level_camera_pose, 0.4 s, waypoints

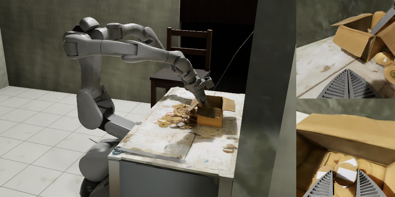R 373 742 1805, 52 85 13, 10 9 -99, 51. L 363 757 2073, 46 47 -75, -86 0 -52, 0. Camera 796, 0 34 94, 100 0 0
R593685701552585513510509401051 L591689768546547425414500448000

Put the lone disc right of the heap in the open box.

R593686701552585513510509401064 L591689768545549425414500448000
